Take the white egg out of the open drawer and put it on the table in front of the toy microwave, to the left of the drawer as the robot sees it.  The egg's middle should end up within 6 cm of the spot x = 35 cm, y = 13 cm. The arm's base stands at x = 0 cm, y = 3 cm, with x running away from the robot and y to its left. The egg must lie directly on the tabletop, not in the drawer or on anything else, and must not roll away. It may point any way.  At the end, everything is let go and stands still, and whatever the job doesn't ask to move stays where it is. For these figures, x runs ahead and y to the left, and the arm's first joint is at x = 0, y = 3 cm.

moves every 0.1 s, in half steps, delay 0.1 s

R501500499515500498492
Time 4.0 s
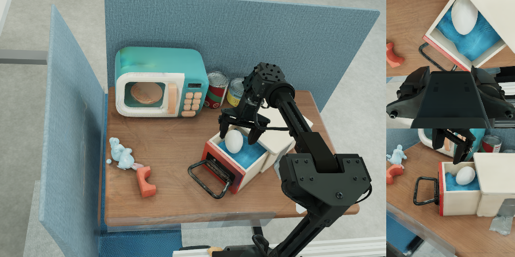C550 R546650370489598486401490506056

R502504494531502495492
R507504493535502494495
R508506491534502492500
R511508491534504492500
R508508491534504495500
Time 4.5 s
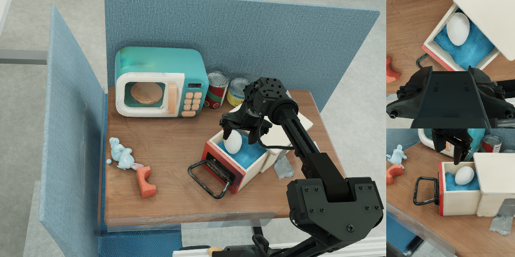C550 R547650370495599516400494505049

R508512491534504495500
R509512492532504494500
R508512494532502494500
R505512497532502494500
R504512496532502494500
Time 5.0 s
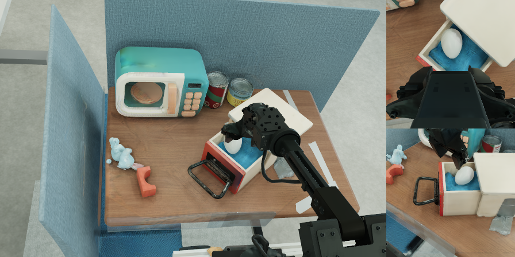C550 R549651371502588547400498507049

R500510497532502494500
R501518499515502498500
R503524500
R507524504
R509526502496502499500
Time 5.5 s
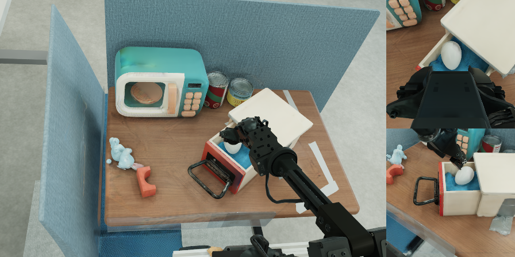C550 R549652372503579561400499507049

R507526501493504499500
R510526501493504499500
R509524502
R510518501
R510514498
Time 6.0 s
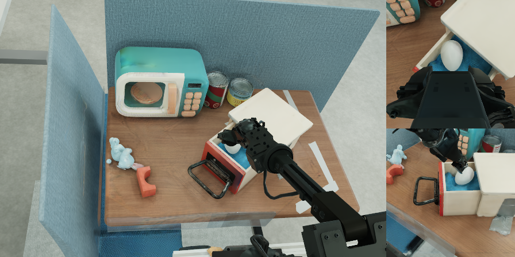C550 R549656374504581559400500506049

R508510497
R507510495
R505510494
R507510495
R504508496
R503506497
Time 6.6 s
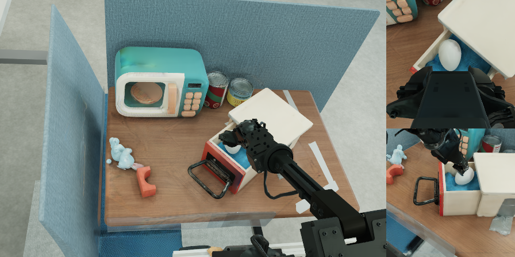C550 R550657374504581558400500507049

R501504499
hold
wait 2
R501518517
R500532530503500500500
R501528520
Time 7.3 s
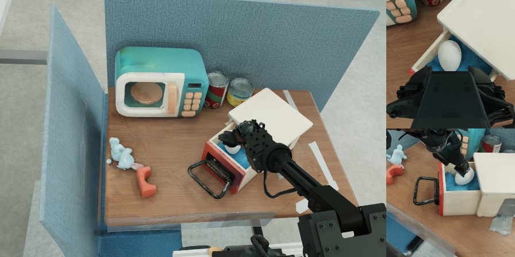C550 R550661376504581559400500508049

R501524517
R501524520
R503526518
R501518514
R501512514
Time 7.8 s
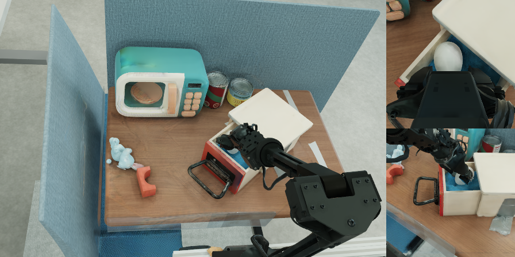C550 R550667380505581558400501508049

R499510513
R501512511
R499508510
R499510507
R498510509
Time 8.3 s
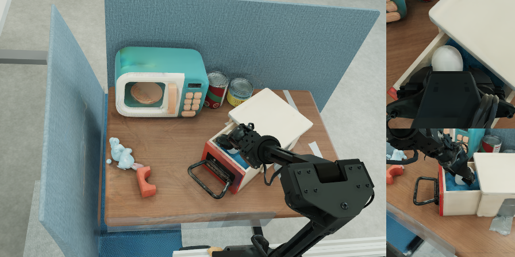C550 R551670382505581558400500508049

R498508506499500501494
R497504503499500501494
R497500503500500500488
R499500501500500500488
R500498503500500500488
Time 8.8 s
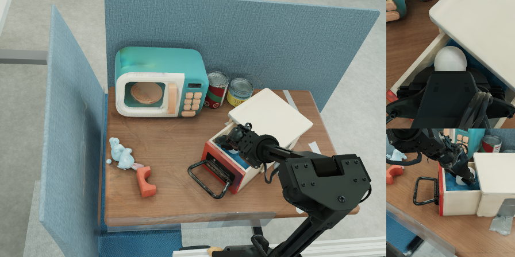C550 R551671382505581558400501507041

R497500503500500500494
R499500501500500500494
R499498501500500500494
R500500500500500500504
hold
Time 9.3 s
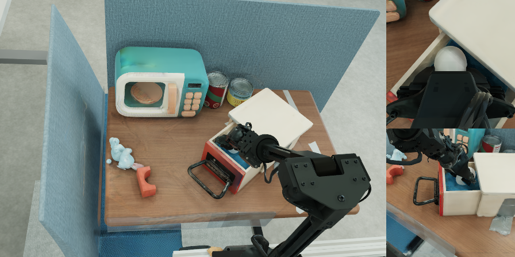C550 R551671382505581558400500508041

hold
R494480495503498500500
R487460488
R488438487
R488420489
R462422504500498503500
R434430514495498503500
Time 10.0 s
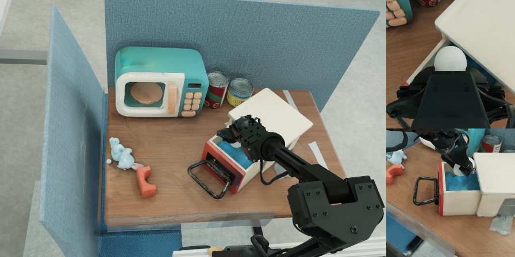C550 R548658380506583556400501509041

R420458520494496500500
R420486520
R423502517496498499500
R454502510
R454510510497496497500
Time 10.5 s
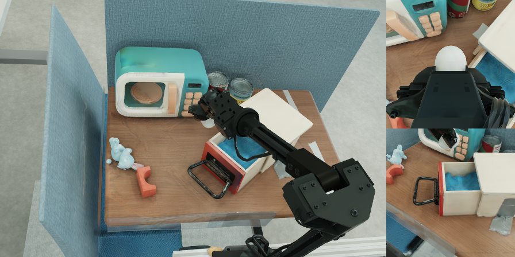C550 R531652385503584554400499508036

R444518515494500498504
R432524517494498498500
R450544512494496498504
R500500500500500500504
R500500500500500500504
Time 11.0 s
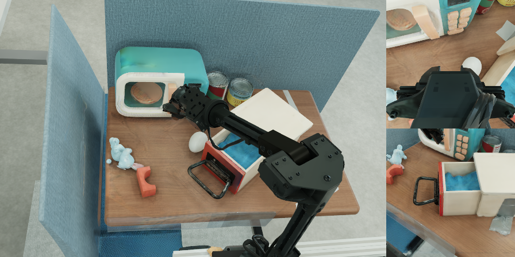C550 R520658388505587549400501508027

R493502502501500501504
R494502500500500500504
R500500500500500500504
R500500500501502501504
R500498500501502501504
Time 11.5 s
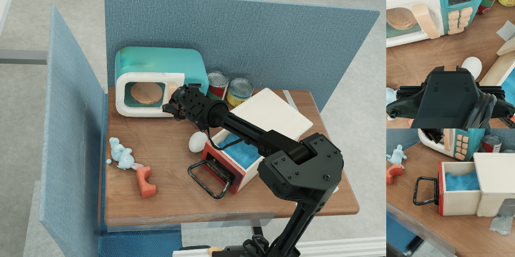C550 R520657388504586550400500508016

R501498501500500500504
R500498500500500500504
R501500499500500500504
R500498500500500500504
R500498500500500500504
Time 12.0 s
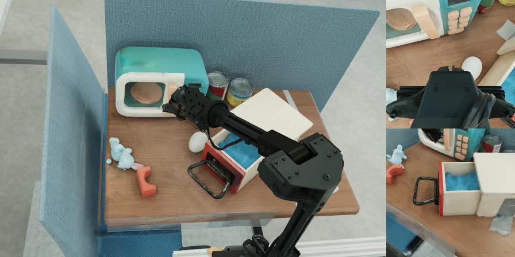C550 R520657388504586550400500508006

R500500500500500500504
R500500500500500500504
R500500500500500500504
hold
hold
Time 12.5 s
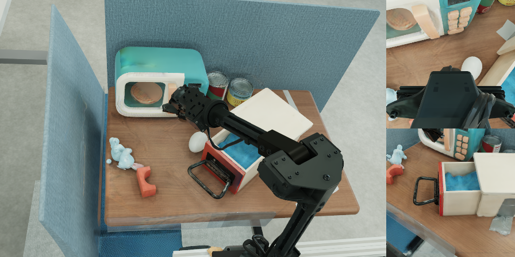C550 R520657388504586550400500508000

R510504504488510495540
R522508509475520492540
R519514512470522489539
R519518512471522488519
R518520510469520486507
R519520509468520488500
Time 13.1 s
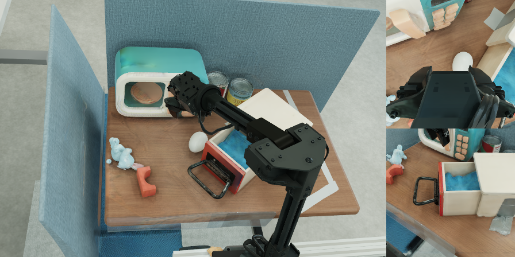C550 R524659390520594529404514523050

R519522512470522489500
R519522512470522489500
R517522507470522489500
R516522506470524489500
R513522503470522489500
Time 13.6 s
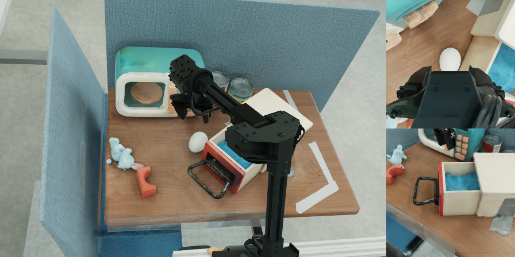C550 R528663392533594499412532535050

R509518502470522489500
R507522501481514494500
R506522500494506498500
R505518497
R505518497
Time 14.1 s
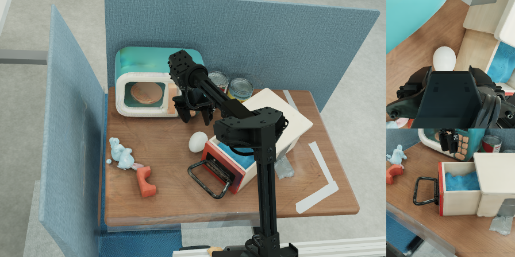C550 R529665392538591484417541538050

R507520498
R508520497
R505514497
R504510498
R501506499
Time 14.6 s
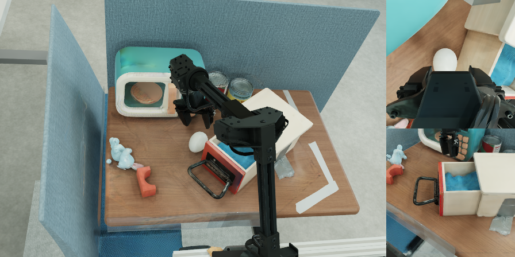C550 R530668392538591484417541538050

R503506497
R503506497
R501506499
R501504499
R503504500
hold
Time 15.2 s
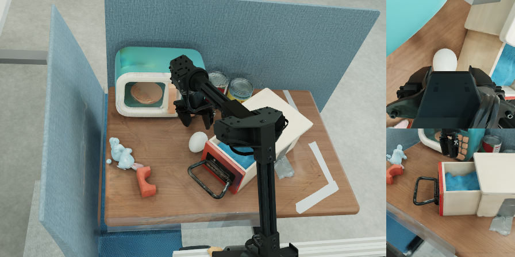C550 R530669392538591483417541538050

hold
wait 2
R503520497
R504538493
R504530493
R505524497
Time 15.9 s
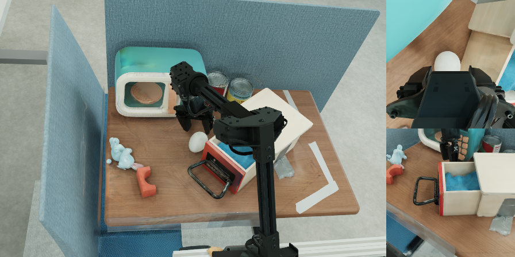C550 R531674391538591483417541538050

R507524498
R507524495
R507520495
R504514498
R506514500
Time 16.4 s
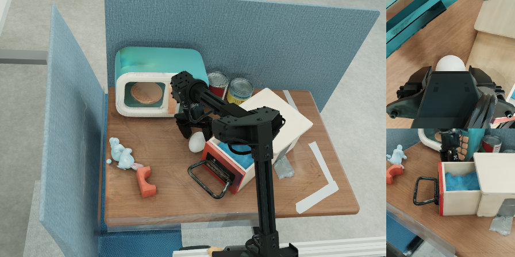C550 R532679391537591483417541538050

R506514500
R506510500
R503508500
R503508500501498499500
R503506500501498499494
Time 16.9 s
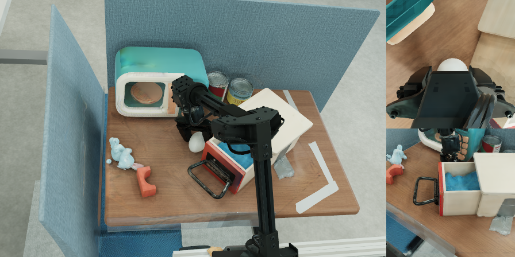C550 R532682390537591483417540538050

R503502500501500499494
R500500500500498500488
R501500501500498500488
R501498501501498499488
R501498501501498499494
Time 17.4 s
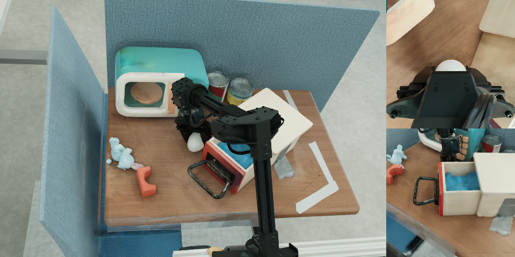C550 R532682390537591483417540539041

R499498501500500500494
R499498501500500500494
R500500500500500500504
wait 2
R500482503
R498464506504498501500
R497454503
R497448500500500503500
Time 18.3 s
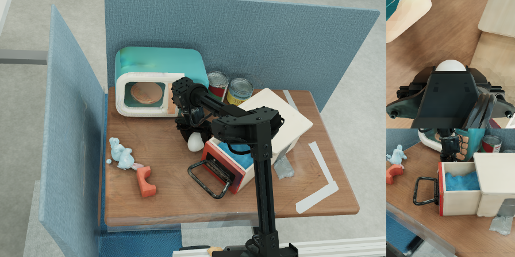C550 R532680390537591483417541539041

R480448501507500517500
R469448502516500530500
R453478499518498537500
R449506497516496533500
R463514494508496521500
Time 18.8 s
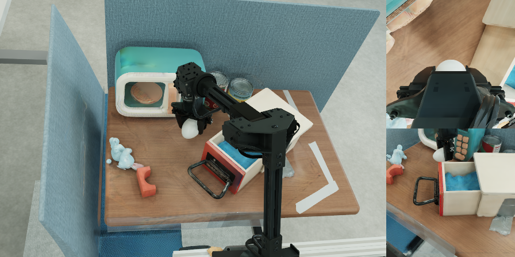C550 R525672391516599495411517542041

R484524497507498519500
R496530502510500522500
R501528501508504521500
R503514500505504512500
R503510500
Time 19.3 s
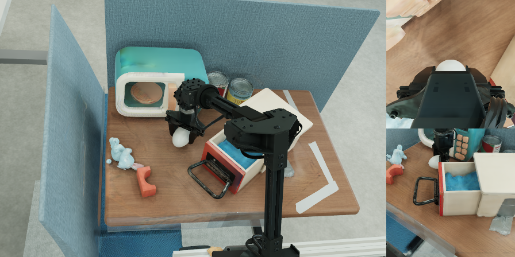C550 R522680391501600500409501542041

R500510500
R499512499
R500516497497500500500
R500514497
R500516497
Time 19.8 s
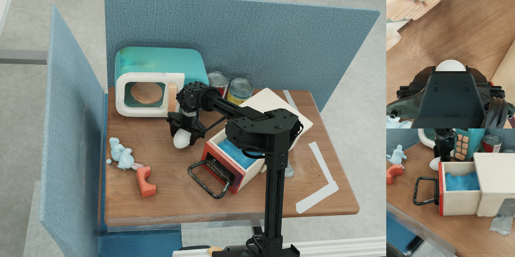C550 R522681391501600501409500542041

R500512497
R499506499
R499504499
hold
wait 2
R499502499497500500515
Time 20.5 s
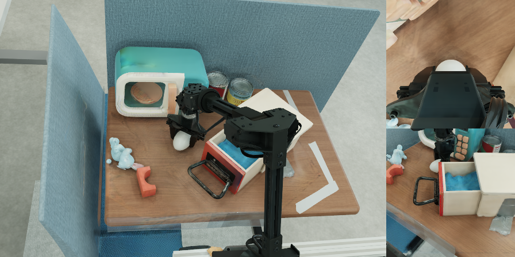C550 R523683391500600501409500542041

R497500500499498501515
R500500500500500500510
hold
hold
hold
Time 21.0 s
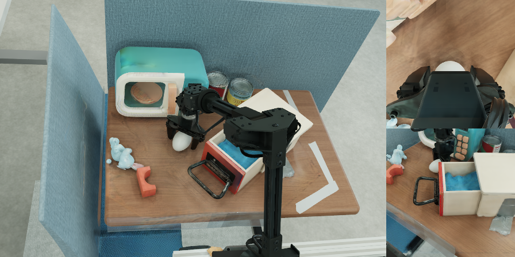C550 R522683390500600500409500541055

hold
R500480500
R500464500
R500436500
R499412501
R496406504
R498412506
R500450503
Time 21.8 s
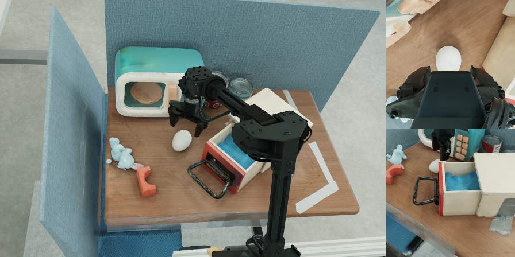C550 R522666390501600498409502541055

R500480503
R501494499
hold
hold
hold
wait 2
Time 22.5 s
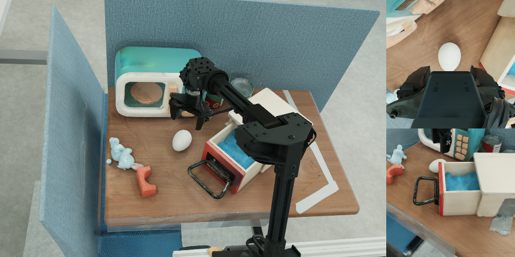C550 R522664390500600499409501541055

hold
hold
hold
hold
hold
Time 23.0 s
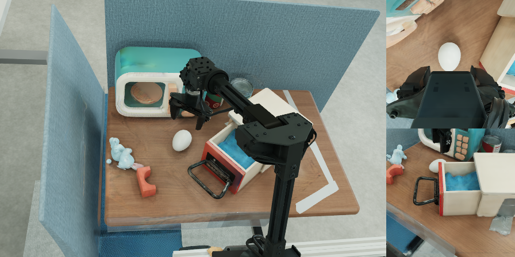C550 R522664390500600499409501541055

hold
hold
hold
hold
hold
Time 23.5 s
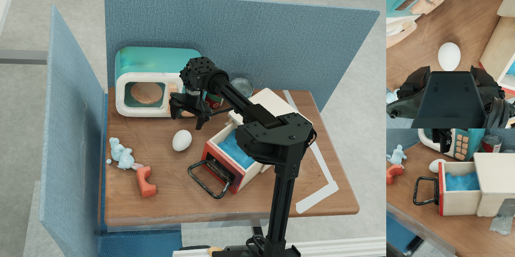C550 R522664390500600499409501541055

done
